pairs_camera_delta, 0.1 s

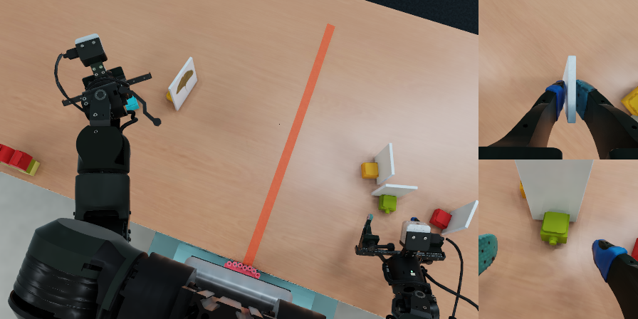R 309 125 862, 6 -70 71, 100 7 -1, 81. L -264 -158 860, -26 -35 90, 93 -34 14, 5. Camera 915, 0 -28 -96

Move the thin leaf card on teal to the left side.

R: position x=+0 y=+1 z=-1 rotation rx=+0.0 ry=+0.1 rz=-0.1 grip=+1 | L: position x=+2 y=+1 z=+4 rotation rx=+0.0 ry=+0.7 rz=+0.1 grip=-5
